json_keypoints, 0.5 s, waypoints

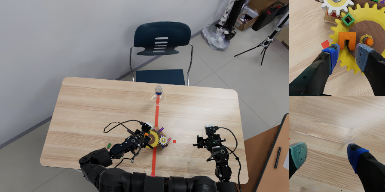R 299 -251 151, 62 16 -77, 24 -97 0, 50. L 278 64 112, 43 -26 -86, -51 -86 0, 21. Camera -28 50 1249, 44 3 -90, 9 -100 1
{"right": {"points": [224.5, -270.4, 242.7, 290.7, -217.6, 150.8, 307.7, -285.2, 150.6]}, "left": {"points": [225.7, 94.7, 215.7, 267.1, 45.8, 112.1, 288.0, 81.4, 111.9]}}

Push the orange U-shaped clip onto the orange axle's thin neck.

{"right": {"points": [224.4, -270.2, 242.6, 290.6, -217.0, 150.8, 307.7, -285.2, 150.5]}, "left": {"points": [219.4, 89.0, 212.3, 268.4, 49.5, 109.6, 278.0, 67.0, 109.4]}}
